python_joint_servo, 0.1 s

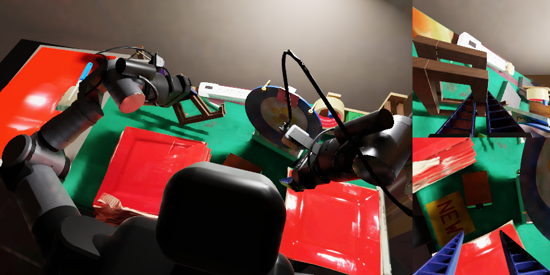R joints -64 -85 21 -124 -112 82 -94, 330 -151 150, 22 48 -85, 91 -42 0, 60. L joints -58 66 -25 -103 75 64 16, 543 154 125, 64 -42 -64, 23 -69 68, 15. Camera -76 -40 843, 55 13 -83, 24 -97 0
right.servo_j([-1.121, -1.490, 0.365, -2.159, -1.956, 1.427, -1.640])
right.gripper.move(0.060)
left.servo_j([-1.009, 1.148, -0.429, -1.792, 1.302, 1.117, 0.278])
left.gripper.move(0.015)

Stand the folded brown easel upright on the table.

left.servo_j([-0.965, 1.145, -0.407, -1.803, 1.306, 1.054, 0.453])
left.gripper.move(0.000)
